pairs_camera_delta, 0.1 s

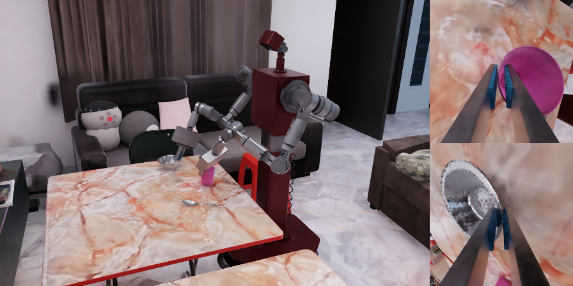R -200 82 2099, -37 93 7, 74 24 63, 9. L -60 144 1844, -37 60 71, 63 -40 67, 8. Camera 834, 0 -94 -34

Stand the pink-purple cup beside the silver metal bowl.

R: position x=+1 y=-12 z=-3 rotation rx=+0.2 ry=+0.1 rz=-0.2 grip=-9 | L: position x=+1 y=-12 z=-5 rotation rx=-0.1 ry=+0.1 rz=-0.2 grip=-8
